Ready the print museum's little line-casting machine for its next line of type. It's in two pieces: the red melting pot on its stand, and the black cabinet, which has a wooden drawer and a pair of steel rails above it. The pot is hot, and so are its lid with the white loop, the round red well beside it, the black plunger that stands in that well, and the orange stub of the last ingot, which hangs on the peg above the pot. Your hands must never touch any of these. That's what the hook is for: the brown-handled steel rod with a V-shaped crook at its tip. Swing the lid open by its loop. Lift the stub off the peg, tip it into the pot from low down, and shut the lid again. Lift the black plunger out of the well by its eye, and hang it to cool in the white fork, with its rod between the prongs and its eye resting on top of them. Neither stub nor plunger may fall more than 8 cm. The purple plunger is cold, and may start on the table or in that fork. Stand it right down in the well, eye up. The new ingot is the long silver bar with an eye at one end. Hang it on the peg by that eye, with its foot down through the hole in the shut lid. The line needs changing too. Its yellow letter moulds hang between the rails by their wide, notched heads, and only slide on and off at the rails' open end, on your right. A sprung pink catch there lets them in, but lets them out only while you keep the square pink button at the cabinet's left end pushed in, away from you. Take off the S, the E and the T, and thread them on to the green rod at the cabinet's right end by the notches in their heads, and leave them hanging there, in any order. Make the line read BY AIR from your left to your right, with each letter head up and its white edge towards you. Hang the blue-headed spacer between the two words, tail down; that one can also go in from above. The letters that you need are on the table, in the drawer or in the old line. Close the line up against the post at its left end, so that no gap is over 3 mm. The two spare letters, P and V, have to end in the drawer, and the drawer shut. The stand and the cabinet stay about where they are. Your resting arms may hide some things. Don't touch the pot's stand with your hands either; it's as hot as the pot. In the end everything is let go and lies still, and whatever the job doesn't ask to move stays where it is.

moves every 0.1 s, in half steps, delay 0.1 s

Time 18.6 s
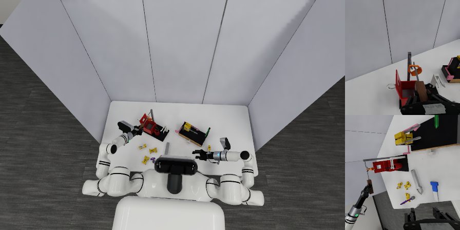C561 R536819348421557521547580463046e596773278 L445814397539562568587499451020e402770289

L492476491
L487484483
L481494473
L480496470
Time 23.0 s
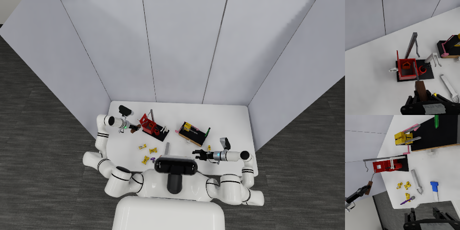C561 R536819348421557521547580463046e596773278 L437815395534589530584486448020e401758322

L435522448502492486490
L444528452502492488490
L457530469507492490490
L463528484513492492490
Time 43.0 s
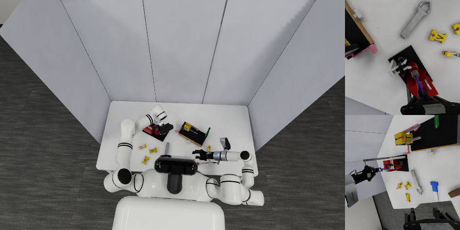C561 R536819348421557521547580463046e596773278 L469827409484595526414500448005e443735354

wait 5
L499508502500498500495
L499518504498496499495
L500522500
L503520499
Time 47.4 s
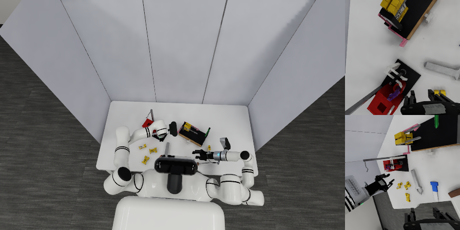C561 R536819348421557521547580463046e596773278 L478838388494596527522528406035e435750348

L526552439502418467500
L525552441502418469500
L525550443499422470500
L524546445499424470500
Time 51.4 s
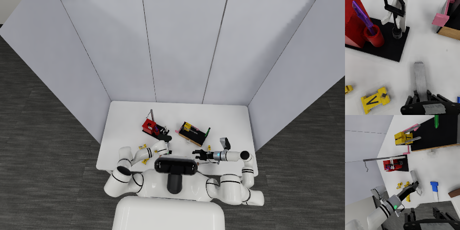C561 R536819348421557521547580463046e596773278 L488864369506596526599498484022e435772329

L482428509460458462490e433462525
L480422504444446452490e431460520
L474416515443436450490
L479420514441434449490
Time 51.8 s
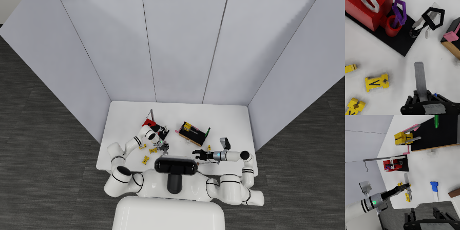C561 R536819348421557521547580463046e596773278 L486850370530595501593470520022e424766332

L479426519445432449490
L479430525450428448490
L474440536457426450490
L464446547462422454490
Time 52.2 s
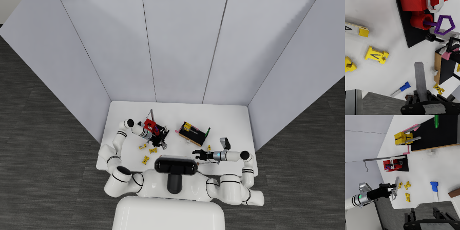C561 R536819348421557521547580463046e596773278 L483835375566575492556459572022e416764330

L457456555469424459490
L451468560476428463490
L442482563479422468490
L435488565480418470490
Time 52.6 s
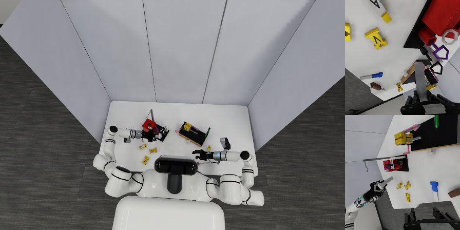C561 R536819348421557521547580463046e596773278 L474827387582554520498469595022e411769319

L425498564486416472490
L417502563488412471490
L423508551495422471490
L431510543501434471490e568538438
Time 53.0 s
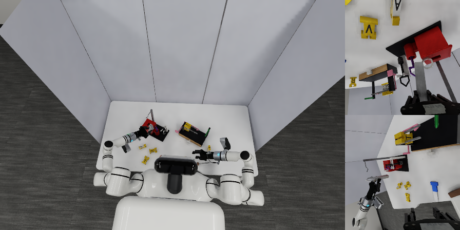C561 R536819348421557521547580463046e596773278 L459826400567542561439486578022e414777301

L448508532503450472490e562528465
L460508525504460474490
L474506517504474482490
L484504510502484488490
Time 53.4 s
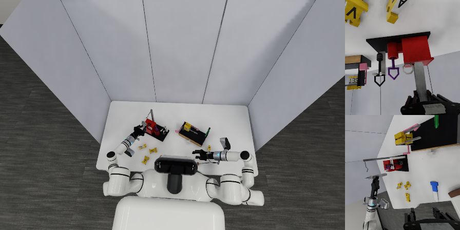C561 R536819348421557521547580463046e596773278 L448828406550530581415497553022e424782293

L492498506502492494490
L497498503e492498498
Le490498499
L496500499
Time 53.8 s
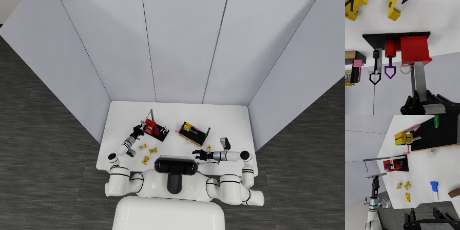C561 R536819348421557521547580463046e596773278 L447828407547528584412500548022e426783293

L496498499
L496498499
hold
hold
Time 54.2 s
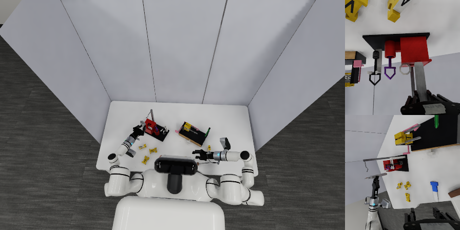C561 R536819348421557521547580463046e596773278 L447828407546528584412500548022e426783293

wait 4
L507502511500502500490
L512502523497504501490
L519502533
L521502540
L524504537
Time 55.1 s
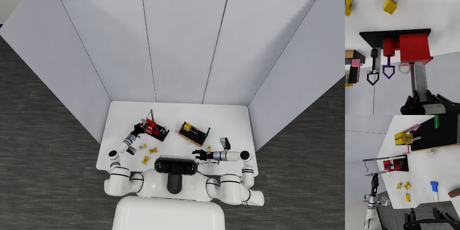C561 R536819348421557521547580463046e596773278 L449828412547529583413500550022e425782297

L521500532
L520502523e498496520
L521504519e497496516
L511514510
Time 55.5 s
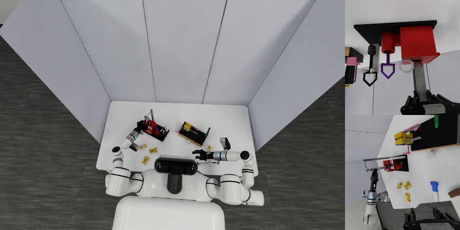C561 R536819348421557521547580463046e596773278 L454828418548529583413500550022e426782302

L503520505
L499522502
L504518501
L504510501
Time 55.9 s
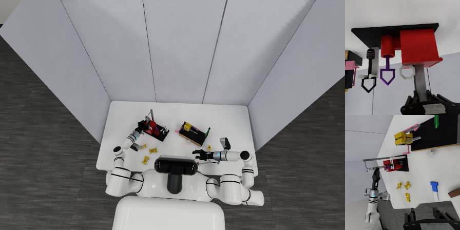C561 R536819348421557521547580463046e596773278 L454832419547529583413499550022e426781305

L504504499
hold
hold
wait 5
R500502515492506499506 L500500500500500500514
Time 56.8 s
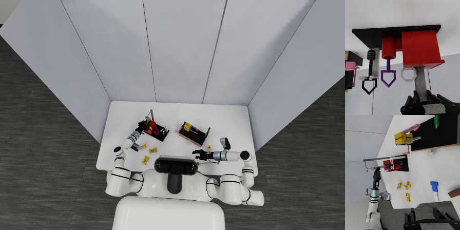C561 R536819348421557521547580463046e596773279 L455833419548529583413500550022e427781306

R500504527484512499506 L500500500500500500514
R499508556470528497500 L500500500500500500511
R500514580453542495500
R497516608445554495500 L492496487
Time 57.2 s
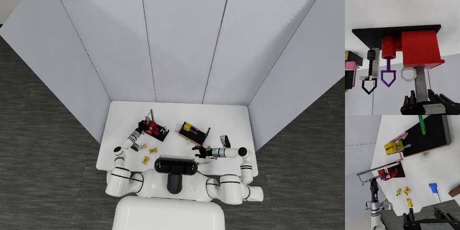C561 R536821356425562523539570440052e596773285 L455833419548529583413500550034e427781305

R496518625439564495500 L484490472
R494516630441570496500 L483492461497502503500
R488514629444572497500 L488494460496504505500
R487512618453568497500 L513496458486516510500e438482470
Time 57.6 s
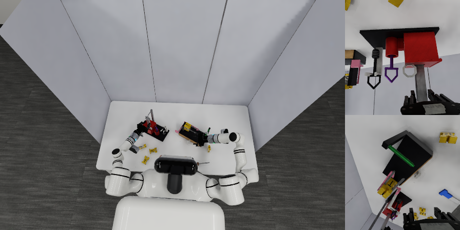C561 R537825380439575526499532405052e593770306 L453830413548529582414501550034e423781300

R486510609459562497500 L538498453477526514500e413464489
R487508586469550498500 L565498443471544524465
R486504569479542500500e447470561 L580506433465554531465
R490504545485528500500e461482538 L580512435472552535477
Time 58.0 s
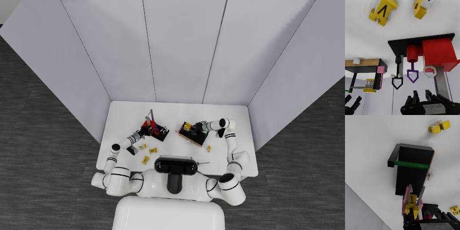C561 R536828400452583528457505410052e584763325 L464830402561549562426507567013e409774300

R490506526491516501500 L570522439478546537500
R492502512496506501500 L565536437486540544500
R495500503 L563540442495536549500e520480569
R494498498 L556536451505528544500e536504545
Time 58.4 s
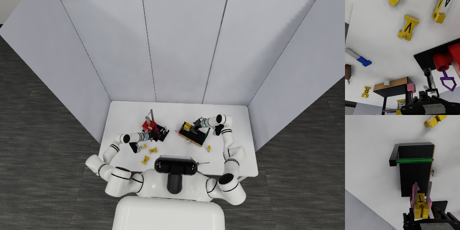C561 R536829405455585528448500415052e579760330 L479836389559573534447503585000e403764316

R498500499 L550530463513522538500
R498502499 L549532486519518533500
L552534508524516529500
L560546542532516525500
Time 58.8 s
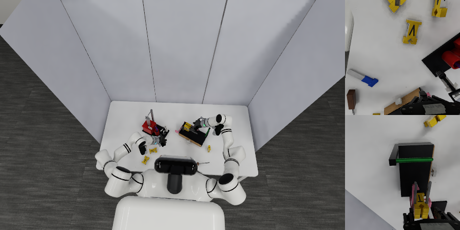C561 R536829405455585528448500415052e579760330 L489843384543584534461483590000e413767323

L563558565536516524500
L558550569534512517500
L552542559528510511500
L531530541518506508500
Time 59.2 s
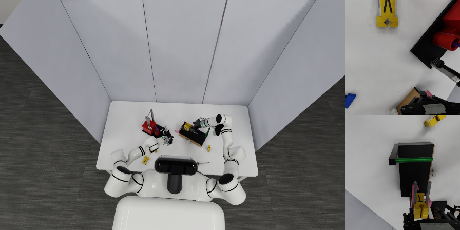C561 R535829405455585528448500415052e579760330 L500853396534580550473458586000e429774325

L521518526511504504500
L508506513
L501502504
hold
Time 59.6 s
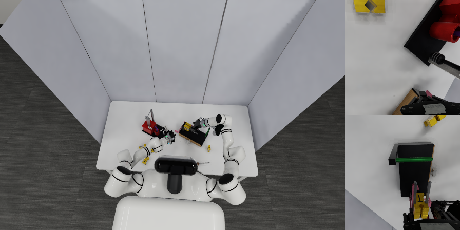C561 R535829405455585528448500415052e579760330 L504856400533577555476451584000e436775325

hold
R495508503 L505500510
R487518506 L510500520
R485526508 L513500519
R485526508 L512500516
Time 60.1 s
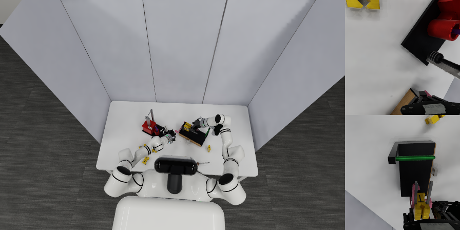C561 R534831406455585528448500415052e578760331 L505856403533577555476451584000e438774327

R487520506 L508500513e511482525
R488516505 L510500514e510482526
R493508502 L504498514
L501500511
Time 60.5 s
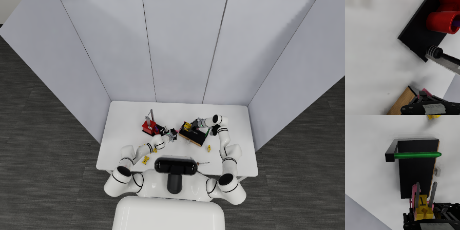C561 R532835407455585528448500414052e575759332 L507856405534577555475451584000e440772331

L500500506
hold
hold
hold
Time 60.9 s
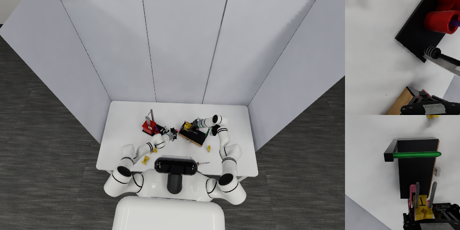C561 R532835407455585527448500414052e574759332 L507856406533577555475451584000e441771331

R500500500500500500473
R500500500500500500473
R500500500500500500482
R500500500500500500490
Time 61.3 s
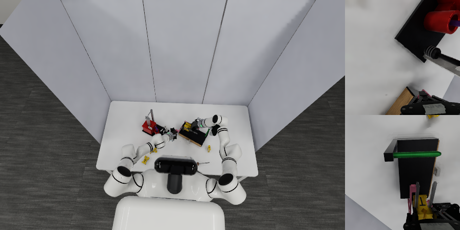C561 R531835407455585528448500414036e575759332 L507856406533577555476451584000e441771331

R500500500500500500489
R500500500500500500489
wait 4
R516498490
R531498483
R552502470
R564504464
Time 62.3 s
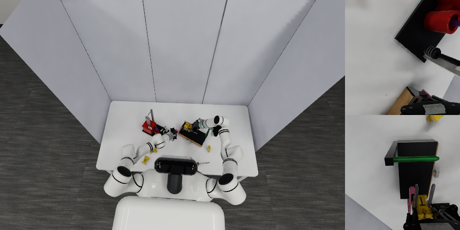C561 R534834405454584528449500414036e577761330 L507856406533577555476451584000e441771331

R570504459
R570504459
R560502463
R555502465
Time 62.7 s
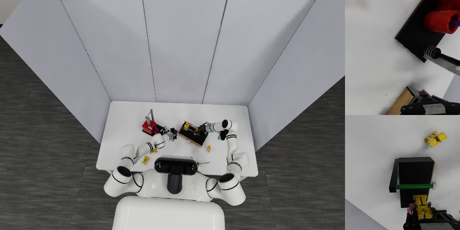C561 R546834398454584528448500414036e585765322 L507856406533577555476451584000e441771331

R527502461
R505502453
R491500451498504499490
R485502449496506499490
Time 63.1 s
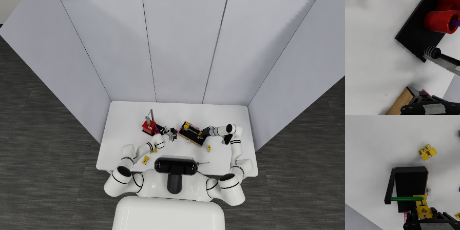C561 R549834391455585528447500415036e589768315 L507856406533577555476451584000e441771331

R494500452491528495490
R503498451486550491490
R510498455485570487490e453544451
R515498461485586487490e433542466
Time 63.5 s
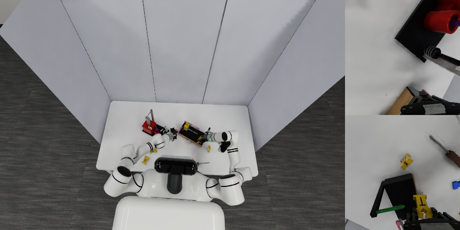C561 R549833381467589532425497434036e586774306 L507856406533577555476451584000e441771331

R510500476493592489490
R511502491499594489490
R510504507508594494490
R506504521516588495490e448504511
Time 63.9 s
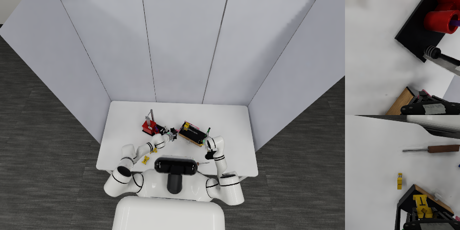C561 R554834378500592540400501498036e571781302 L507856406533577555476451584000e441771331

R507506525518572495490e484494524
R515502530519556493490
R517500524514536496490
R503500516509520499490e501492521
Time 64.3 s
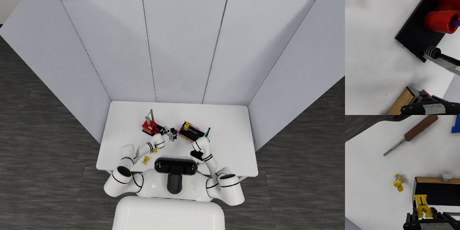C561 R556835382524586545412500547036e565781305 L507856406533577555476451584000e441771331

R501500509505510497490e505494516
R509498505
R510498501
R508498501
